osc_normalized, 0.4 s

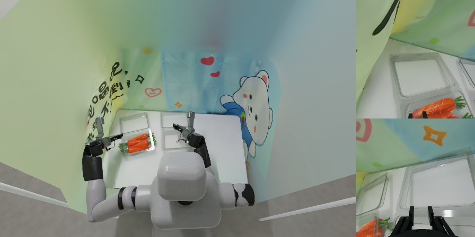R 511 26 106, 68 42 -60, 4 -84 -55, 25. L 437 406 125, 62 -26 -74, 0 -94 33, 18. Camera -103 30 1259, 50 -1 -86, -3 -100 0

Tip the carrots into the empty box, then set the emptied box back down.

[-0.018, 0.354, -0.004, -0.136, 0.184, 0.168, 0.33, -0.136, 0.034, -0.071, -0.044, 0.149, 0.035, 0.34]
